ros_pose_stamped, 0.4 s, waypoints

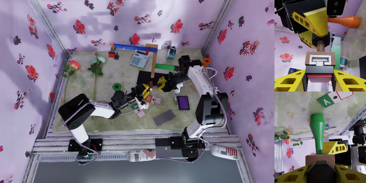R 281 -149 207, -2 81 -59, -100 2 6, 30. L 268 -75 198, 49 -87 7, -7 -12 -99, 29. Camera -188 -22 942, 51 1 -86, -2 -100 -2
right_pose: {position: {x: 0.2808, y: -0.1485, z: 0.2069}, orientation: {x: -0.615, y: 0.646, z: 0.336, w: 0.303}}
right_gripper: {position: 0.0297}
left_pose: {position: {x: 0.2683, y: -0.0752, z: 0.1984}, orientation: {x: -0.210, y: 0.648, z: -0.718, w: 0.144}}
left_gripper: {position: 0.0292}

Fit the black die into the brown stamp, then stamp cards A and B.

right_pose: {position: {x: 0.2799, y: -0.1472, z: 0.2064}, orientation: {x: -0.619, y: 0.643, z: 0.337, w: 0.300}}
right_gripper: {position: 0.0184}
left_pose: {position: {x: 0.2744, y: -0.0754, z: 0.1973}, orientation: {x: -0.214, y: 0.647, z: -0.716, w: 0.149}}
left_gripper: {position: 0.0181}
